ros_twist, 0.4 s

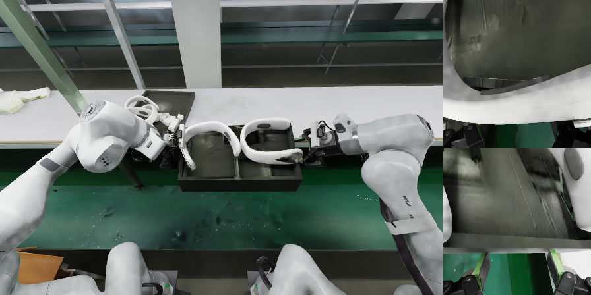R 405 -341 550, 39 60 -70, 91 -11 41, 79. L 390 105 538, 29 -42 -86, -96 -9 -28, 79. Camera -46 -66 1078, 66 2 -75, 1 -100 -2

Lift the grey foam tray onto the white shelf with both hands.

right_twist: {linear: {x: 0.105, y: -0.017, z: -0.005}, angular: {x: -0.01, y: 0.00, z: -0.01}}
right_gripper: {position: 0.078}
left_twist: {linear: {x: 0.106, y: -0.037, z: 0.014}, angular: {x: 0.00, y: -0.07, z: 0.00}}
left_gripper: {position: 0.079}
